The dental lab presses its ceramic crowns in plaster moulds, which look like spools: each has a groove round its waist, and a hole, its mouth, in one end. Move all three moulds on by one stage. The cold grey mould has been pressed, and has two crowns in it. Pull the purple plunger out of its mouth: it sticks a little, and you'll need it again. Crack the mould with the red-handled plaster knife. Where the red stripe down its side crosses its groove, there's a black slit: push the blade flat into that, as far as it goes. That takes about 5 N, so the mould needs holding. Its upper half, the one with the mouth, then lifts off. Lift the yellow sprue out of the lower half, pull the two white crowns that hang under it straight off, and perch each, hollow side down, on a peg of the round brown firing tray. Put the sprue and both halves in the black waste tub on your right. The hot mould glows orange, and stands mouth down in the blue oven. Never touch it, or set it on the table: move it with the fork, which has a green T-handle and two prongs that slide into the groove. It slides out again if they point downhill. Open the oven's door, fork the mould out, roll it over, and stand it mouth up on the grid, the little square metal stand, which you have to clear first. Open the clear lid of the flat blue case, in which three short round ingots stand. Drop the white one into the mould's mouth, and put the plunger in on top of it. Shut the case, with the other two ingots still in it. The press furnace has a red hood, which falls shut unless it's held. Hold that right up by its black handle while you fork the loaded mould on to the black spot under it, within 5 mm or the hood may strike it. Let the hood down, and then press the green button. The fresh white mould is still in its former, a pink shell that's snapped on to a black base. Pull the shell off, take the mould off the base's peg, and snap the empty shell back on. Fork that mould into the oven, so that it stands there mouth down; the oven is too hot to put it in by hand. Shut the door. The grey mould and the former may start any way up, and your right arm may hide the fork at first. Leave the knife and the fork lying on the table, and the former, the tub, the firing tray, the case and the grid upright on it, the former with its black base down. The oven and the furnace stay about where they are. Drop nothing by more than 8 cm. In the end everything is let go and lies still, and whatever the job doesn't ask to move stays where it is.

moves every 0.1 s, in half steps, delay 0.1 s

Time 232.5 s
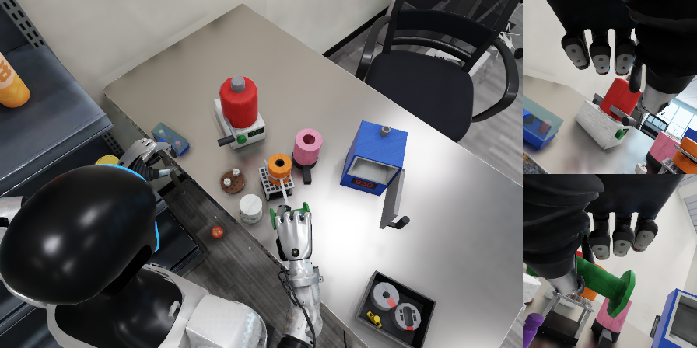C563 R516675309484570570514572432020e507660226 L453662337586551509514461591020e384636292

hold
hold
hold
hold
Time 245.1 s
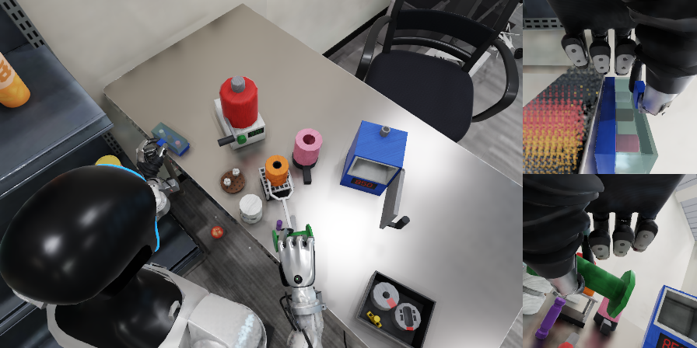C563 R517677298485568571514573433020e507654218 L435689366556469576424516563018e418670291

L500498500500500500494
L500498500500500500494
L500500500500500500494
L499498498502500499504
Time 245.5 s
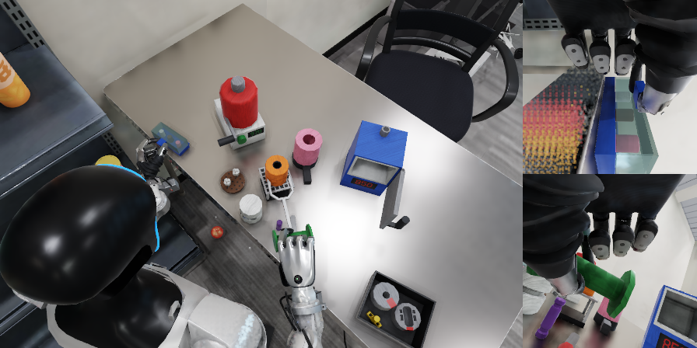C563 R517677298485568571514573433020e507654218 L436689366556469577424517563018e417670291

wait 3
L501494502490500507500
L504490505479500515500
L509486508471500521500
L513484509467500523500
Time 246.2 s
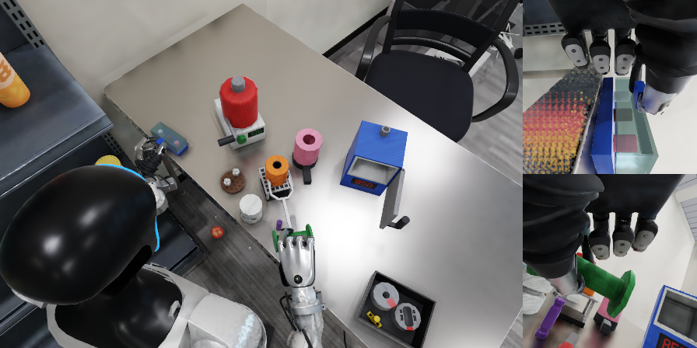C563 R517677298485568571514573433020e507654218 L435688367558480579423517561018e413668291

L515484508464500526500
L513484509464500526500
L516484510464500526500
L514484510464502526500
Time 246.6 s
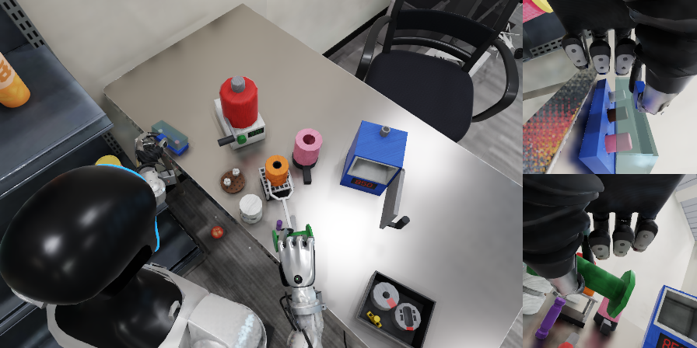C563 R517677298485568571514573433020e507654218 L437685368559505581420517557018e408665295

L514486510464502526500
L510486514464500526500
L510488514466500525500
L508490512465500523500
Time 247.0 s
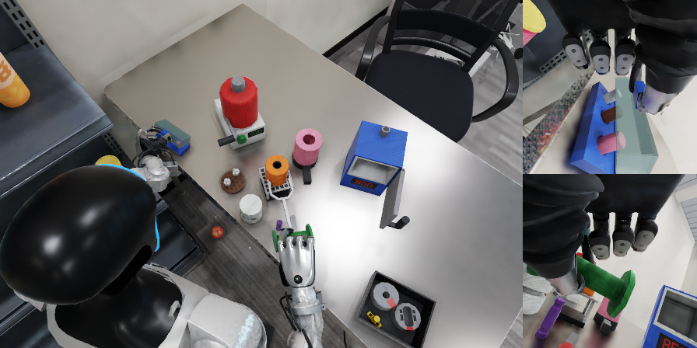C563 R517677298485568571514573433020e507654218 L440683370557531576418516555018e410661301

L501492510476498518500e528488523
L501494510476498518500e534488523
L502492512475498520500
L499496511480498517500
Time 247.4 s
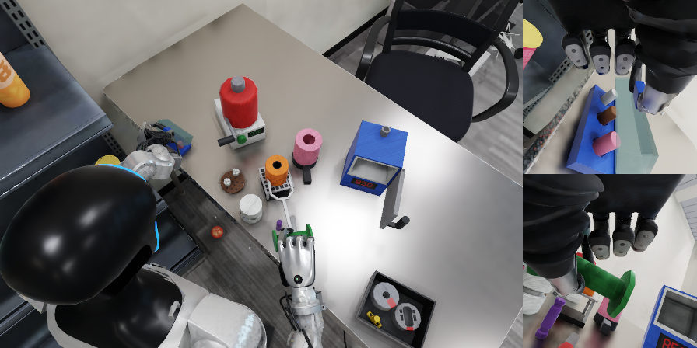C563 R517677298485568571514573433020e507654218 L441682372553548570417515553018e414658305

L495498506490496507500
L494498502
L494498502
L494498502
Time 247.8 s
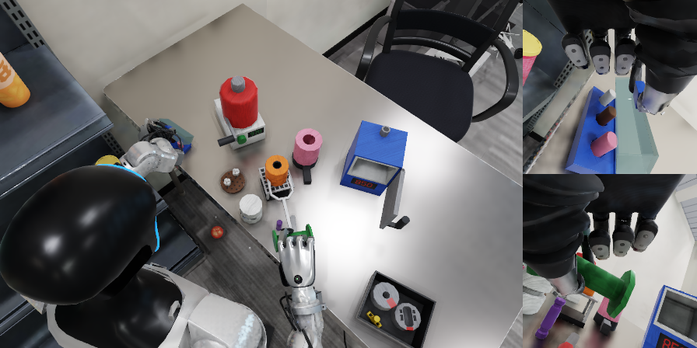C563 R517677298485568571514573433020e507654218 L441682372552552568416515552018e417657307

L494498502
L494498502
L494498502
L496498501
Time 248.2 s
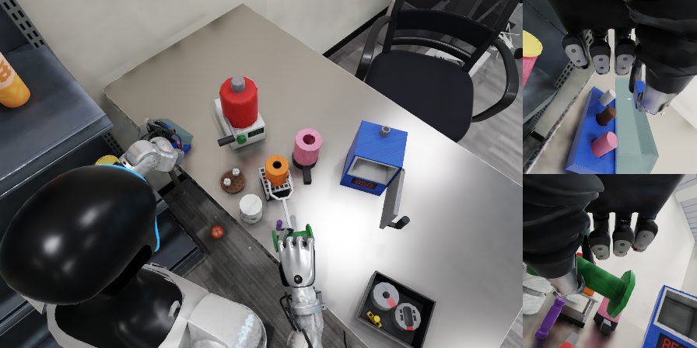C563 R517677298485568571514573433020e507654218 L441682372551553568416515552018e417656308

hold
hold
hold
hold
L498498501500500500517
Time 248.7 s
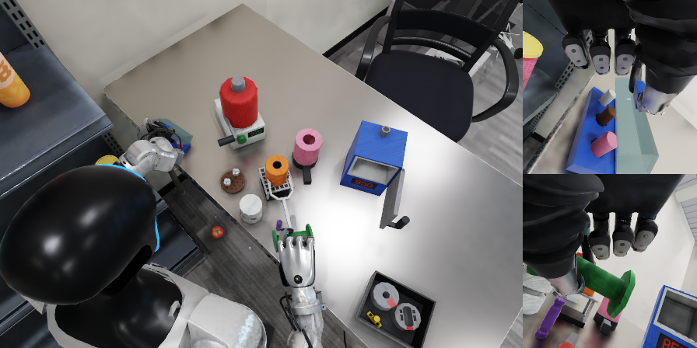C563 R517677298485568571514573433020e507654218 L441682372551553568416515551018e417656308

L498498501500500500517
L500498500502500499510
L504500501
L506500500
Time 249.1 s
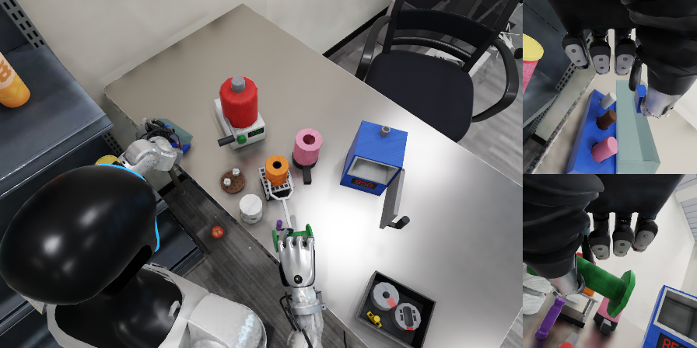C563 R517677298485568571514573433020e507654218 L440682373550553569415514551028e417656308

L504502499
L499506490
L493510483
L490512482501502498500
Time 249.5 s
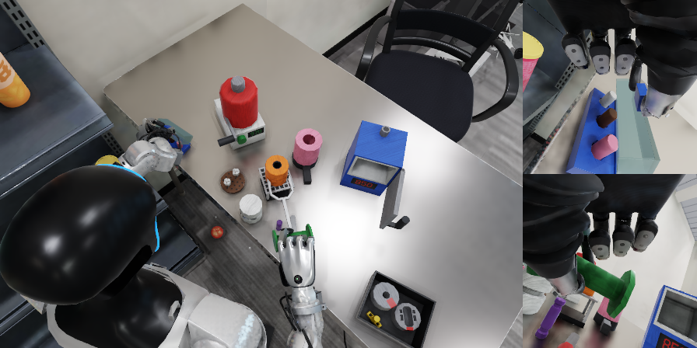C563 R517677298485568571514573433020e507654218 L440683371550553568415514551028e416657307

L492510488503500497500
L498506492503500495480
L499502498503500497480
L503498503503500497481
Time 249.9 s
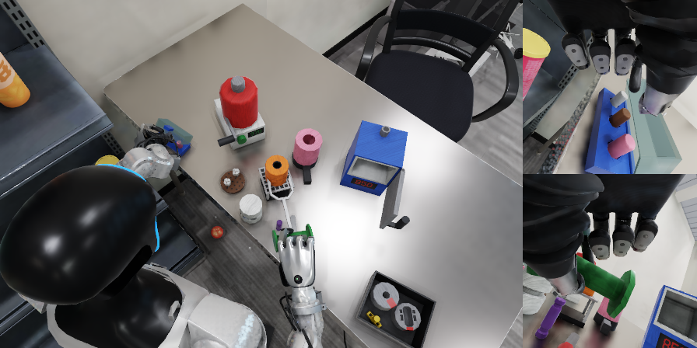C563 R517677298485568571514573433020e507654218 L439684370552551569416515552009e415659305

L505498509504500499493e513508496
L510494518e524504503
L514488525
L512490532
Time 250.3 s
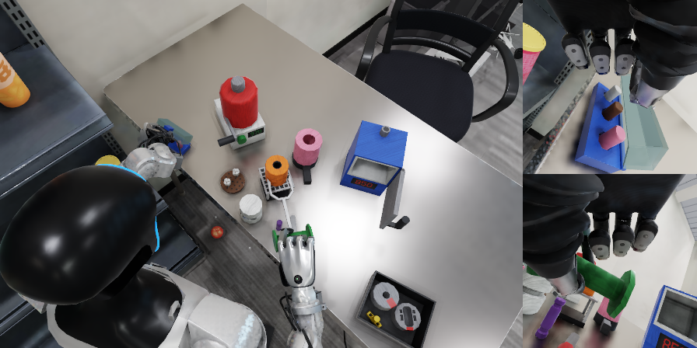C563 R517677298485568571514573433020e507654218 L442683372553549569417516553000e417659306

L516492533
L511498522
L512502517
L514504519
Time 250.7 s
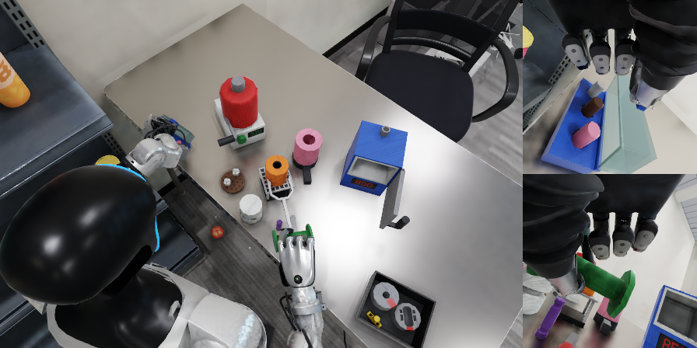C563 R517677298485568571514573433020e507654218 L443682376552550570416515552000e421656308

L517504520
L510502514
L510502512
L510504514
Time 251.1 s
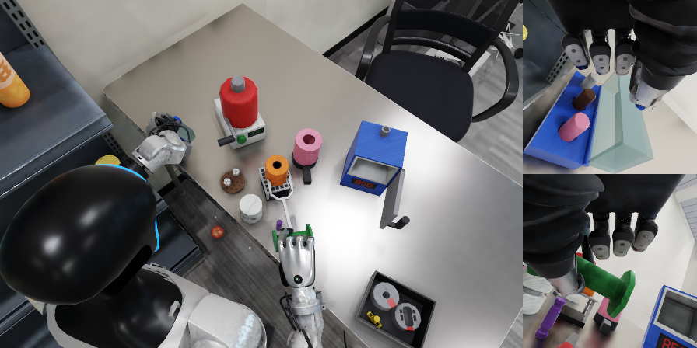C563 R517677298485568571514573433020e507654218 L445683379552550570416515552000e424655310

L513504515
L513504515
L512504511
L508502506
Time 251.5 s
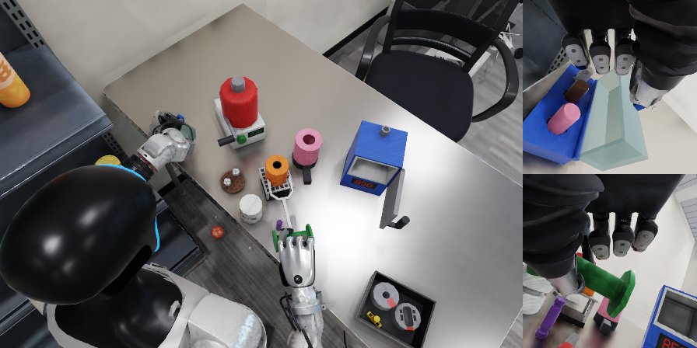C563 R517677298485568571514573433020e507654218 L447684381552550570416516551000e427653311

L505500503
L504500501
L504498501
L504498501
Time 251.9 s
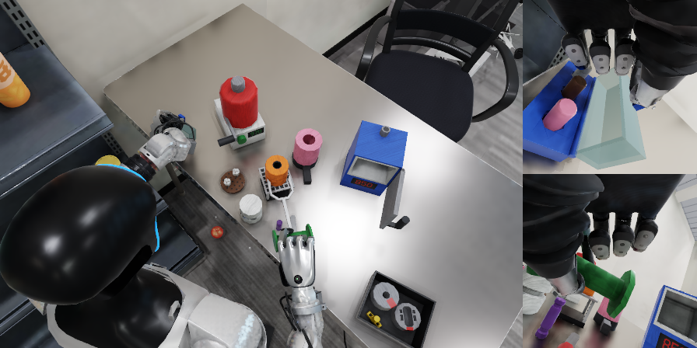C563 R517677298485568571514573433020e507654218 L447684381552549570416515552000e428653311

hold
hold
hold
L496486495
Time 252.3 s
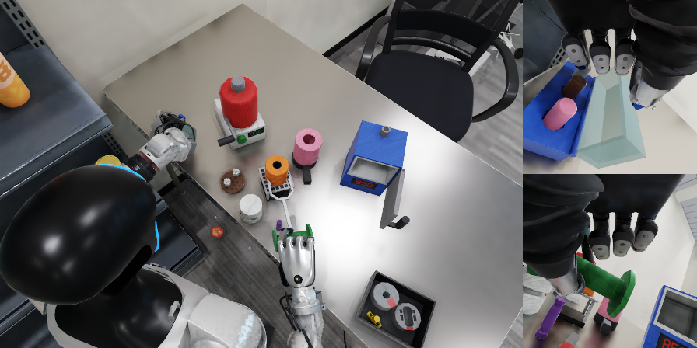C563 R517677298485568571514573433020e507654218 L447684381552550570416515552000e427653311

L490474488
L484466482502512499514
L478468477502526499509
L476472482504538501518
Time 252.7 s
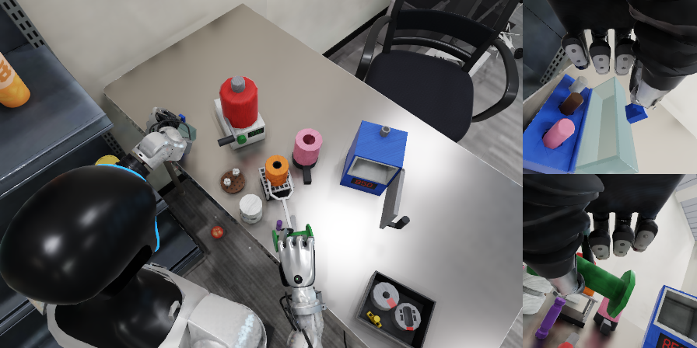C563 R517677298485568571514573433020e507654218 L443679379554550568418512557007e421653310

L487476485504546501514
L490490488504548501509
L489496491507546502500
L485504492509546503500
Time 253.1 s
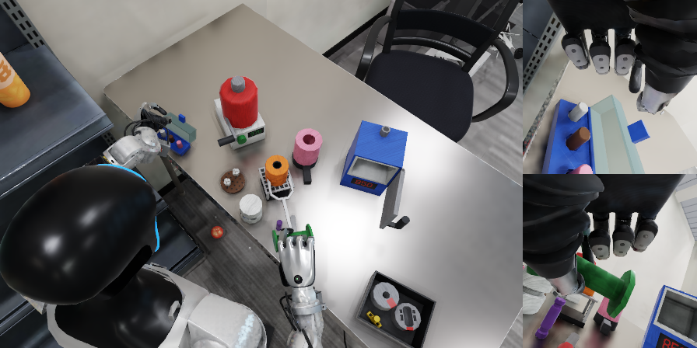C563 R517677298485568571514573433020e507654218 L440677378570549552436509577018e408651308

L484508495509546501500
L482516495509546501500
L479520498509542501500
L479516500507528502500
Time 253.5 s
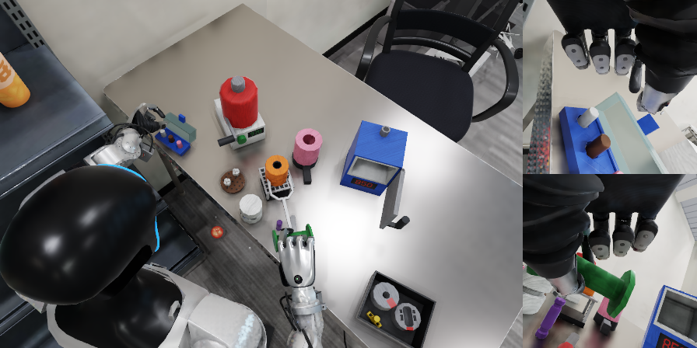C563 R517677298485568571514573433020e507654218 L438680377581549533460505592018e400649305

L480514502507520502500
L480514502505516503500
L475516501505514503500
L477514501502512501500
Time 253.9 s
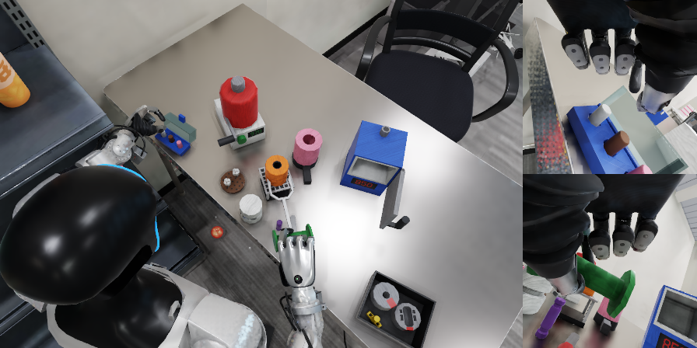C563 R517677298485568571514573433020e507654218 L437683376584549523473501596018e399649303

L477512501502510501500
L482514501
L486516502
L488514502
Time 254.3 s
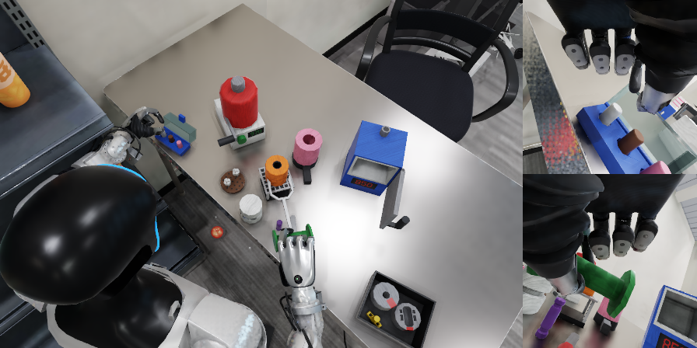C563 R517677298485568571514573433020e507654218 L436685376585550518479500598018e399650303

L486506502
L486500502
L486500502
L486500502
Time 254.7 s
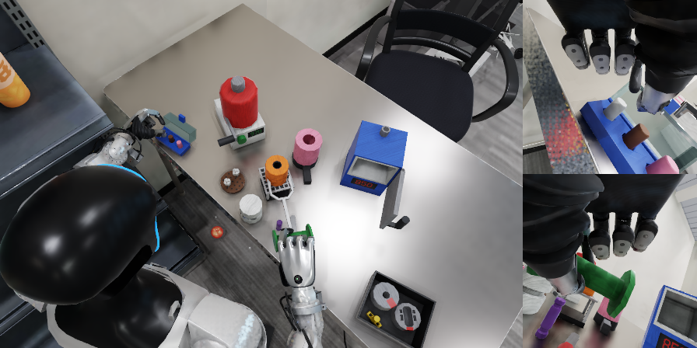C563 R517677298485568571514573433020e507654218 L436686376585550518479500598018e399650303

L486500502
L487498504
L491496505
L494498502
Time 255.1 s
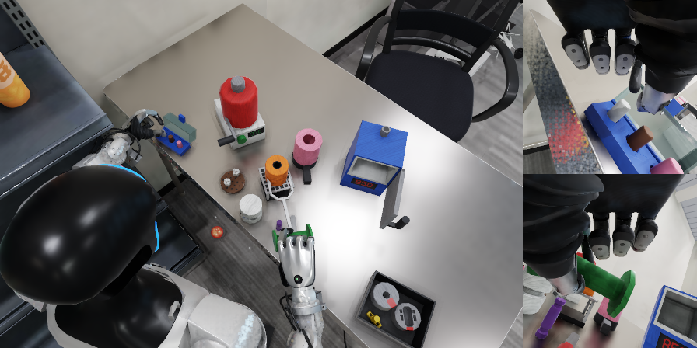C563 R517677298485568571514573433020e507654218 L435686377584550519478500597018e399650303

hold
hold
hold
hold
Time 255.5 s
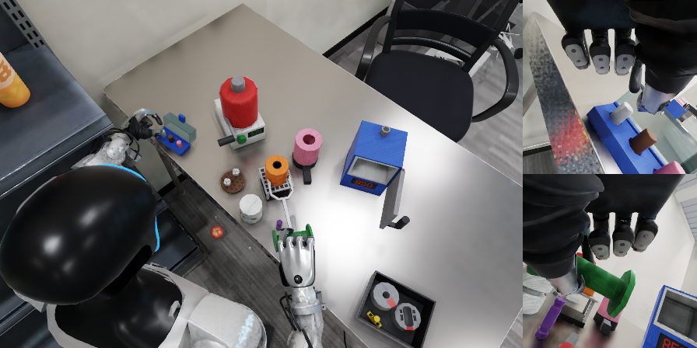C563 R517677298485568571514573433020e507654218 L434686376584550520477500597018e399651303

L502506501
L505512503
L503518503
L504518501
L504514501
L504514501
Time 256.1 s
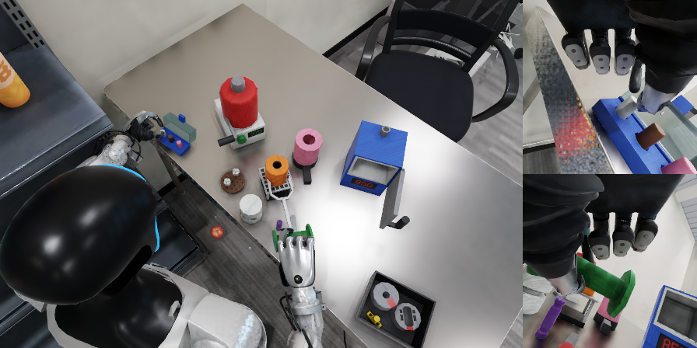C563 R517677298485568571514573433020e507654218 L434689377585549520476501597018e401652303

L504516501
L504516501
L504510501
L504504501
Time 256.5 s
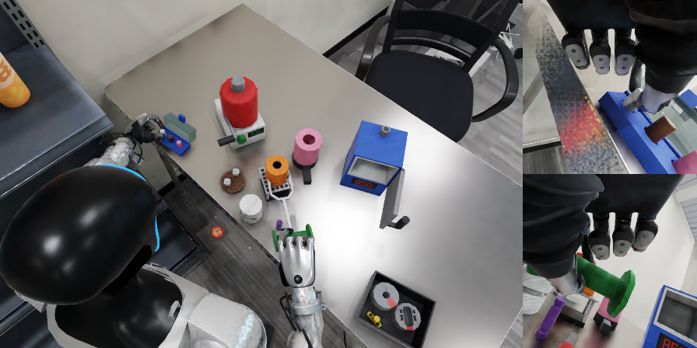C563 R517677298485568571514573433020e507654218 L434691377585549521476501597018e402653303

L506502498
L506502498
L508500500
L506500500
L504502499
hold
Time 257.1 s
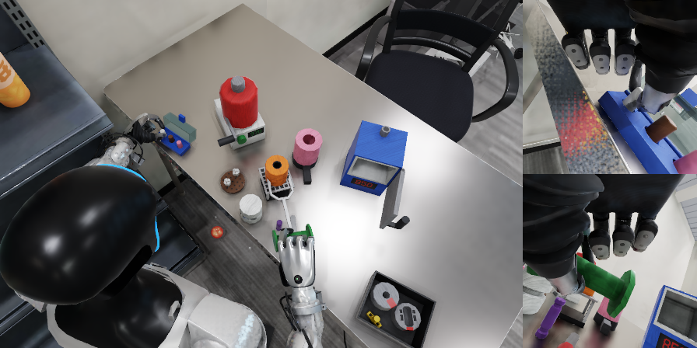C563 R517677298485568571514573433020e507654218 L435691377585549520477500597018e402653303

hold
L500500500500500500480
L502500499500500500480
L500500500500500500491
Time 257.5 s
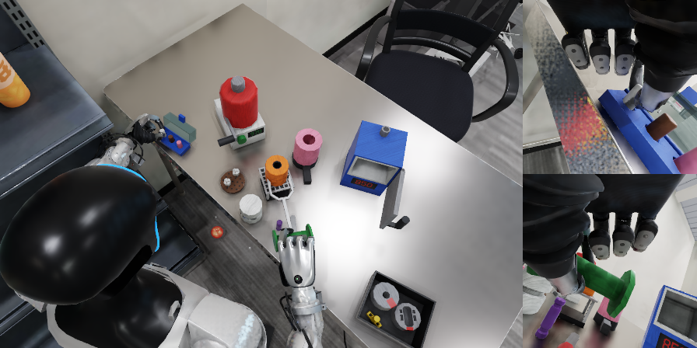C563 R517677298485568571514573433020e507654218 L435692377585550520477500597012e402653303

L500500500500500500491
L500500500500500500491
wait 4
L500478500
L500456500
L511442474499504498491
L520442444499508496491
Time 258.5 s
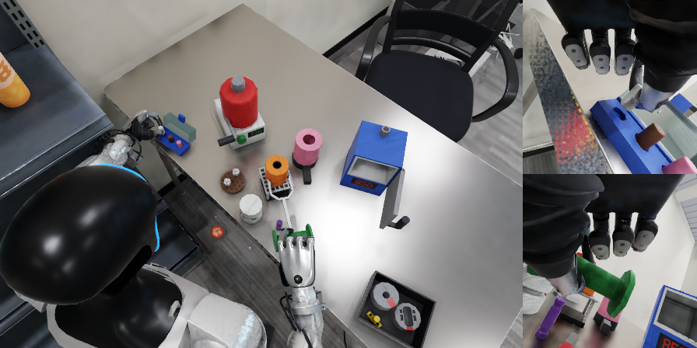C563 R517677298485568571514573433020e507654218 L435686376584551519478499598012e399650303

L542454431499514496491
L559460434500516494491
L563470439500516494491
L561474448499518498491
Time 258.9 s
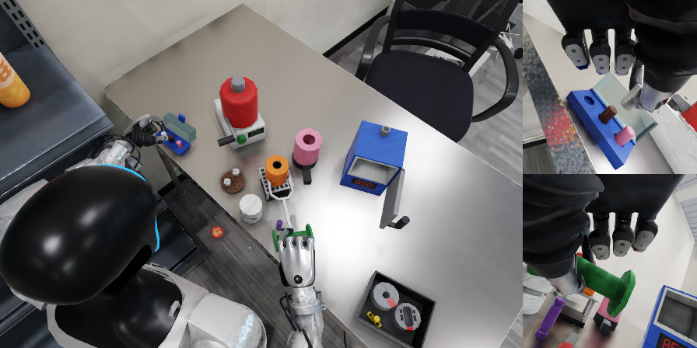C563 R517677298485568571514573433020e507654218 L443680364586550511487500599012e393646300

L566474457499518498491
L570476462500518500491
L548484473500512500491
L548484473500514500491
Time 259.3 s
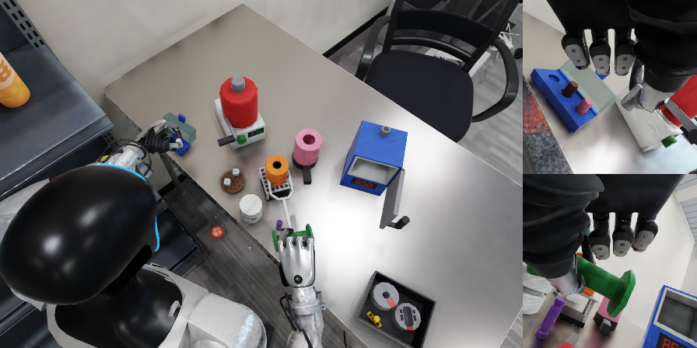C563 R517677298485568571514573433020e507654218 L454676358587549502498500600012e394646301

L556482470500516500491
L572476463500520500491
L548484473501514502491
L546486473501514502491
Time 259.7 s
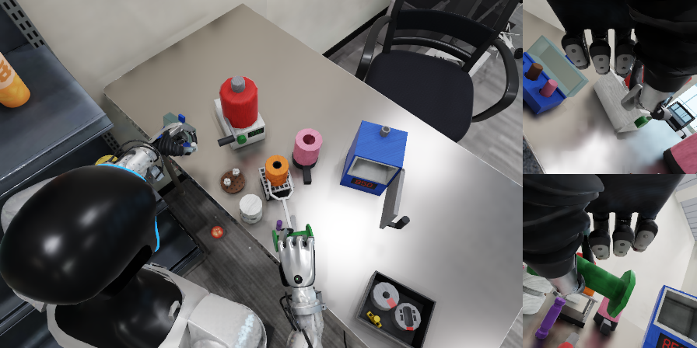C563 R517677298485568571514573433020e507654218 L464672353587549493508500600012e397646304

L554482471501516502491
L570476464502520499491
L546486473500512500491
L546488473501512502491
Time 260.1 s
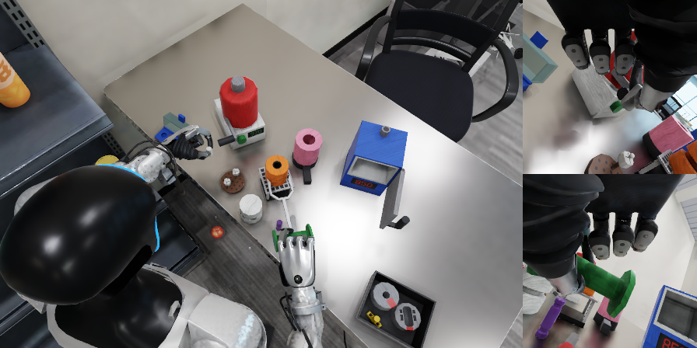C563 R517677298485568571514573433020e507654218 L474670348586549485517500599012e402647307

L554482471501514502491
L572474463502520499491
L547486475502514499491
L547486475501514502491
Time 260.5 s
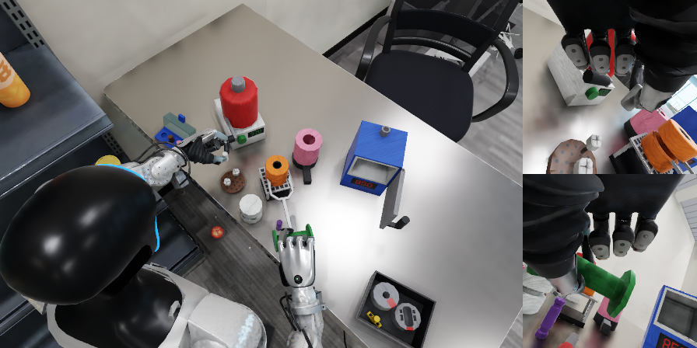C563 R517677298485568571514573433020e507654218 L484666342584549477526500596012e408648310

L553482473501514502491
L568476469502518499491
L544488480500512500491
L547488490501512502491
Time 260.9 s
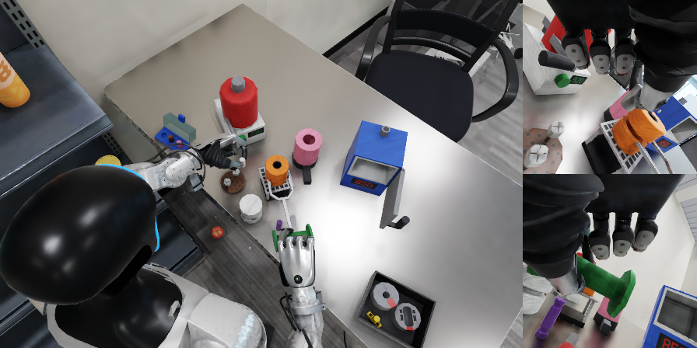C563 R517677298485568571514573433020e507654218 L494663337581549468536501593012e415647313

L555484496502512501491
L565480495502514499491
L550486499502510499491
L540492507502508499491
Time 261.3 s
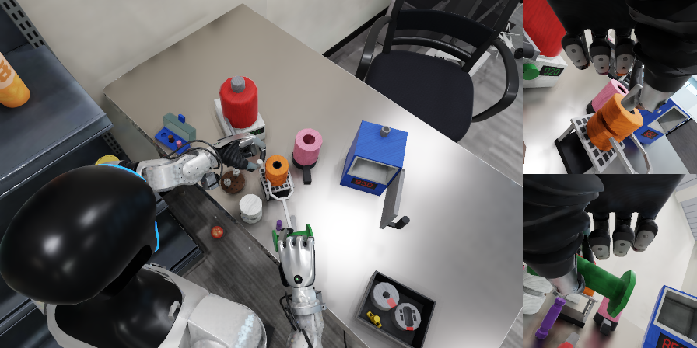C563 R517677298485568571514573433020e507654218 L504661336578550462543501590012e423646315

L535494512
L532494515502504499491
L527494513501504498491
L522492510
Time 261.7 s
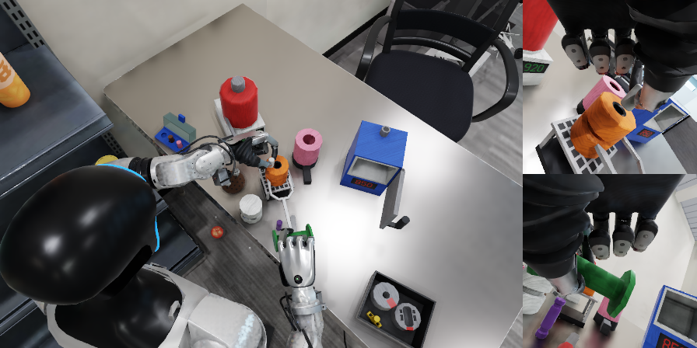C563 R517677298485568571514573433020e507654218 L509662337577550460545501589012e428645315

L521492508501504498491
L516490505
L509498503
L504504501
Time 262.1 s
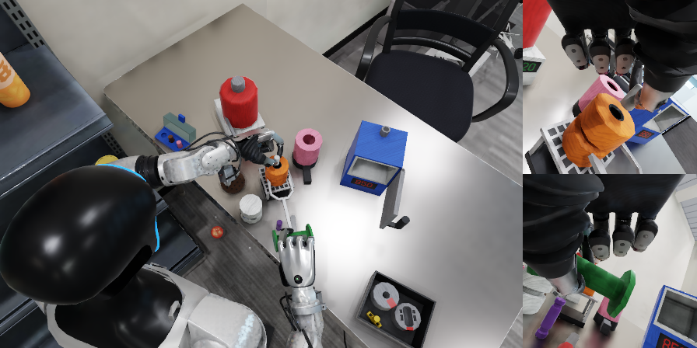C563 R517677298485568571514573433020e507654218 L511662339576550459547502589012e430644315

L506504498
L504504499
L504500499
L504498499
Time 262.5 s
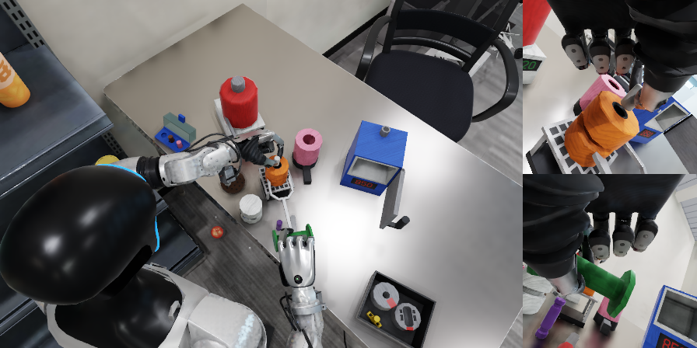C563 R517677298485568571514573433020e507654218 L511663339576550459547501588012e430645315

L504496499
L504496499
L502496499
hold
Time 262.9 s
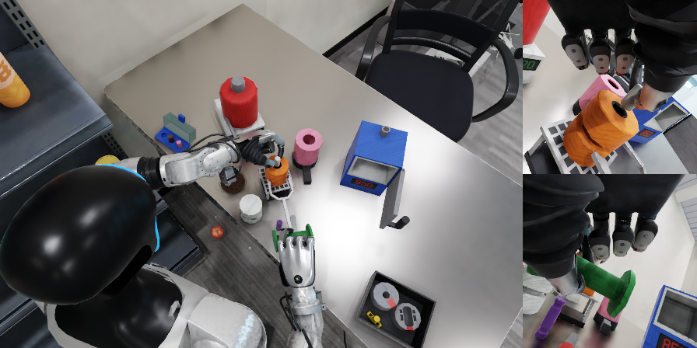C563 R517677298485568571514573433020e507654218 L511663338576550459547501588012e431645315

hold
hold
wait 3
L502506499507500502491
L500510500512500505491
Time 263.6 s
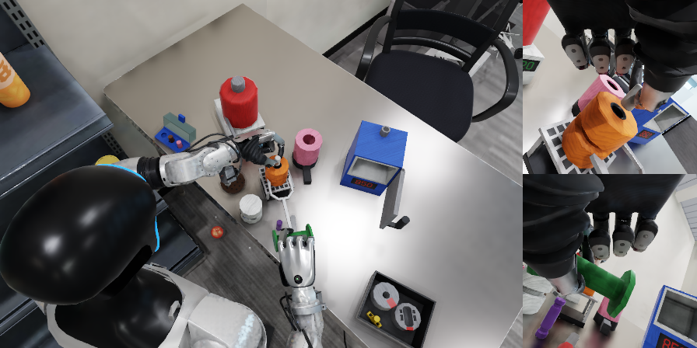C563 R517677298485568571514573433020e507654218 L511663339576550460547500588012e431645315

L500516500512500507491
L499520498508500506491
L499516498505500503491
L500512500
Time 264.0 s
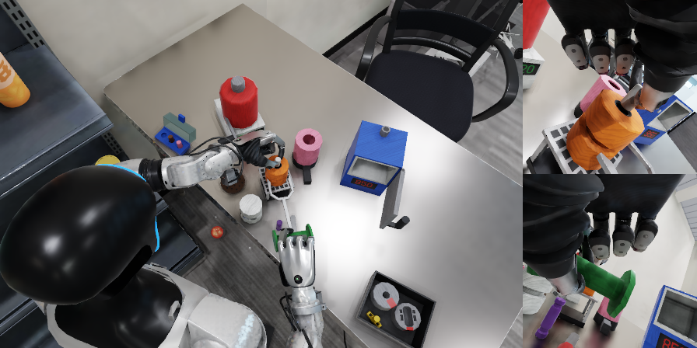C563 R517677298485568571514573433020e507654218 L511665338575554462547496588012e431646315

L500506500
hold
hold
hold
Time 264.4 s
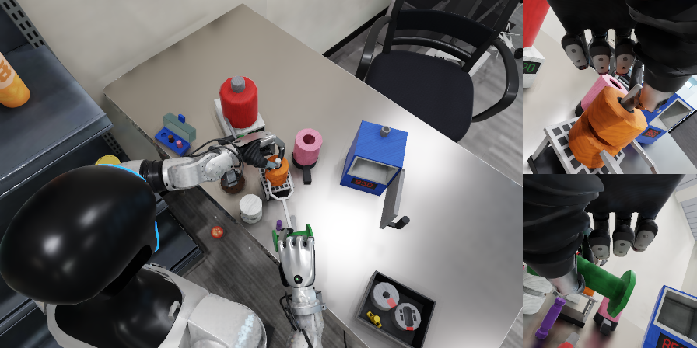C563 R517677298485568571514573433020e507654218 L512665339575554463547495588012e431646314

hold
L498502501501500502514
L498502501501500502512
L500502500501500502510
hold
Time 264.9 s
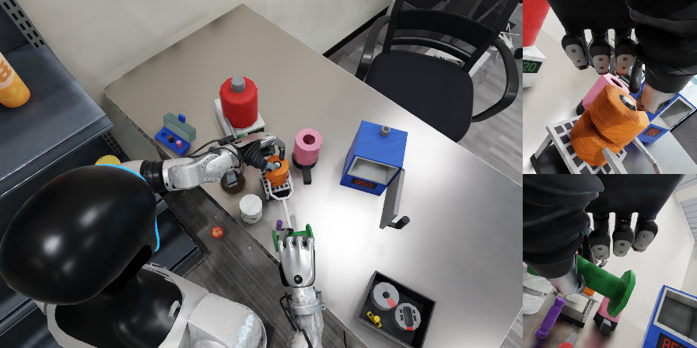C563 R517677298485568571514573433020e507654218 L511666338575555463547496588017e431646314

hold
hold
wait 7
R501500491 L500480500
R503500482 L500464500
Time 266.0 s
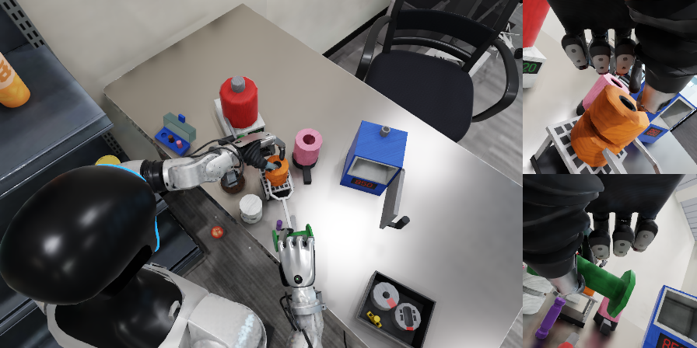C563 R517677298485568571514573433020e507653217 L511665339575556463547495588017e431645315

R524492463 L500460487504508505500
R544482453 L501468477507516508500
R544482459 L499482477507516508500
R557480474 L499498475510516512505
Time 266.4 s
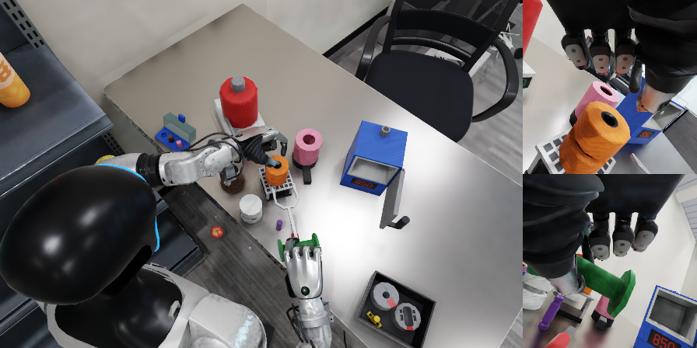C563 R522676291485569571515572433020e509649215 L512659336570560461553494585017e431641316

R571478485 L499504475512516513505
R586478486 L498506473515518514500
R562482491 L499506482509514510500
R557490516 L499508477512516511500
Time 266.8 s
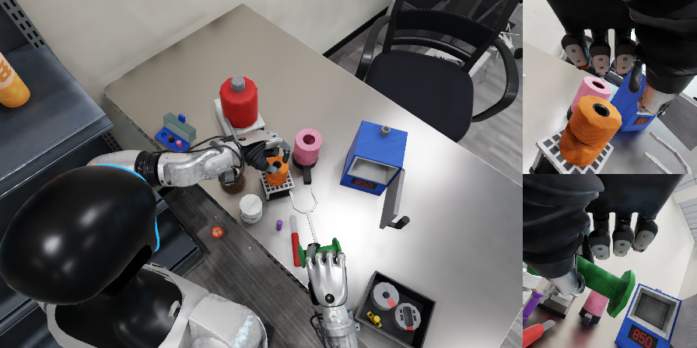C563 R533673289484569571515572433020e515646217 L512660332561568459561492579020e431639317

R557496541 L501508470517522514500
R550498539 L499506475514518512500
R516514533496504501490 L500508473517522514507
R485520534 L499510469518524518507
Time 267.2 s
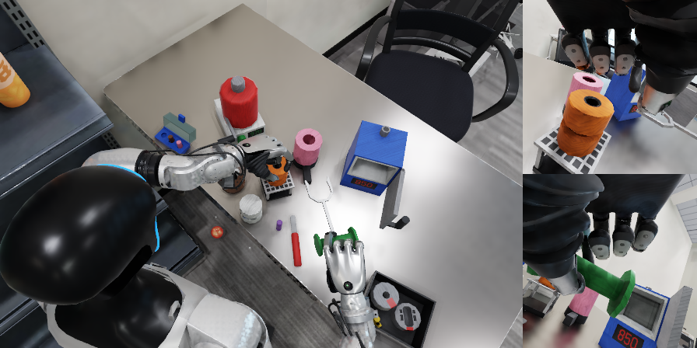C563 R539673295484569571515573433020e520648222 L512661328551575459570491571022e432636317

R484512530 L501510462523530520507
R492506515 L500514458524530522505
L502520458524530522500
L502524458522530523500
